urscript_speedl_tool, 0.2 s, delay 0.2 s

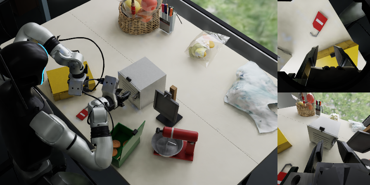R -49 1057 897, 54 35 77, 84 -22 -49, 36. L -234 1130 953, -7 100 -4, -100 -7 6, 43. Camera 1200, 0 76 65, 100 0 0

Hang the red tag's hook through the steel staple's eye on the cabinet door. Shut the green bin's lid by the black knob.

speedl(in_tool([-0.009, 0.035, -0.087, 0.51, -0.48, -0.81]), a=5) # right
rq_move(141) # right
speedl(in_tool([0.045, -0.069, 0.049, -0.12, 0.44, 0.98]), a=5) # left
rq_move(117) # left
